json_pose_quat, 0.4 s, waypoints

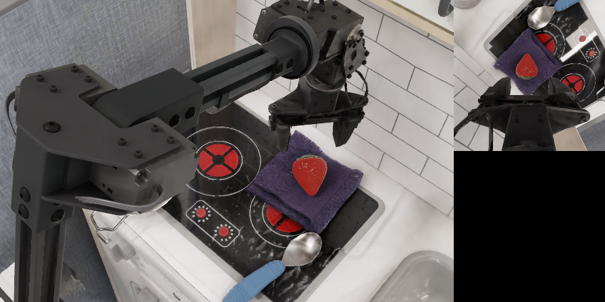R 383 23 103, 1 1 -100, -78 62 0, 55. Camera 39 -180 606, 42 41 -81, 70 -72 0
{"arm": {"position": [0.383, 0.023, 0.103], "rotation": [0.006, -0.433, 0.901, 0.004], "gripper": 0.055}}

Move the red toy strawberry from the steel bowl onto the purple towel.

{"arm": {"position": [0.383, 0.022, 0.106], "rotation": [0.011, -0.429, 0.903, -0.003], "gripper": 0.056}}
